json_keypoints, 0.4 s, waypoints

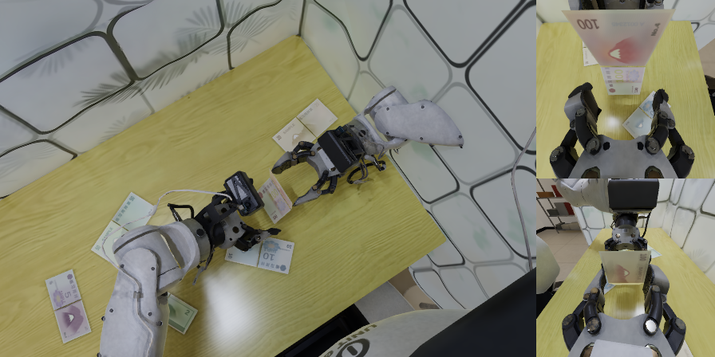R 349 -82 153, 0 100 -4, 100 0 0, 67. L 346 -29 107, 0 -84 -55, -100 0 0, 93. Camera 224 33 912, 20 -12 -97, -53 -85 0
{"right": {"points": [349.3, -202.3, 158.2, 305.3, -82.5, 153.4, 392.6, -82.3, 153.2]}, "left": {"points": [346.2, 71.1, 172.7, 290.0, -29.3, 106.8, 402.8, -29.2, 106.9]}}

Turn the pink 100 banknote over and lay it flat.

{"right": {"points": [349.0, -202.1, 158.4, 308.0, -82.3, 153.8, 389.4, -82.1, 153.6]}, "left": {"points": [349.3, 50.6, 150.8, 292.5, -51.9, 89.1, 404.5, -52.4, 88.5]}}
